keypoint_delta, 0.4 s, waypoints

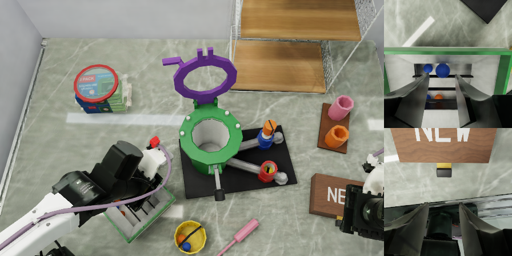R 346 761 110, 5 97 24, 98 0 -20, 44. L -146 786 205, 37 86 35, 70 0 -72, 36. Camera 869, -3 90 43, 100 3 0

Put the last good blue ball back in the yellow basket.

R500500500 L505512505502502496496502502
